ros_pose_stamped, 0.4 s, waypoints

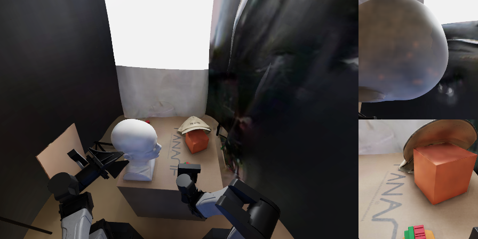R 311 -65 40, 97 1 -25, 1 -100 -2, 43. L 223 186 265, 79 -61 9, -10 1 99, 73. Camera -63 -22 785, 70 1 -71, 4 -100 3
right_pose: {position: {x: 0.3108, y: -0.0648, z: 0.0399}, orientation: {x: -0.791, y: 0.002, z: -0.612, w: 0.009}}
right_gripper: {position: 0.0432}
left_pose: {position: {x: 0.2235, y: 0.1861, z: 0.2651}, orientation: {x: 0.615, y: 0.281, z: 0.344, w: 0.652}}
left_gripper: {position: 0.0729}

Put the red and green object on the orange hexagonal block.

right_pose: {position: {x: 0.3042, y: -0.0663, z: 0.0508}, orientation: {x: -0.794, y: -0.008, z: -0.608, w: 0.004}}
right_gripper: {position: 0.0481}
left_pose: {position: {x: 0.2235, y: 0.1861, z: 0.2650}, orientation: {x: 0.615, y: 0.281, z: 0.344, w: 0.652}}
left_gripper: {position: 0.0726}
